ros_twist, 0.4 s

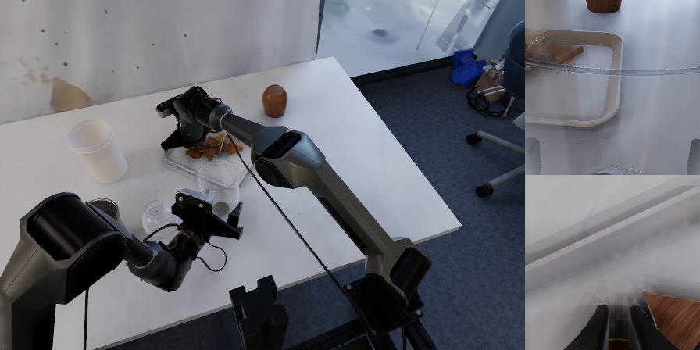R 530 -12 19, 35 10 -93, 32 -95 2, 10. L 300 -44 53, 71 -61 -33, -65 -76 0, 82. Camera -119 -6 718, 56 -19 -81, -31 -95 0

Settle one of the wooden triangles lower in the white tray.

right_twist: {linear: {x: -0.027, y: -0.005, z: -0.003}, angular: {x: -0.02, y: 0.05, z: 0.00}}
right_gripper: {position: 0.009}
left_twist: {linear: {x: 0.000, y: 0.000, z: 0.000}, angular: {x: 0.00, y: 0.00, z: 0.00}}
left_gripper: {position: 0.072}
